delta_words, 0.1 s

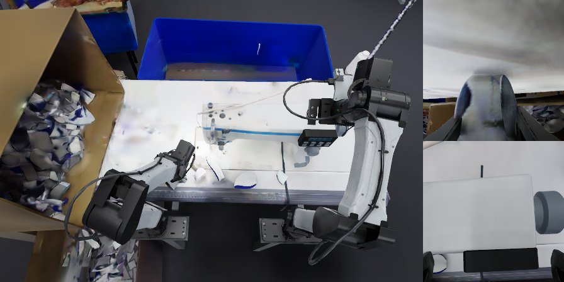R 327 568 390, 3 86 50, 100 -1 -5, 98. L -228 847 347, -64 67 39, -53 -1 -85, 41. Camera 889, 0 88 47, 100 0 0

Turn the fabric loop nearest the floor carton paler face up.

R right 0 L right 5 down 6 near 10 tipnear 2 tipright 2 open 12
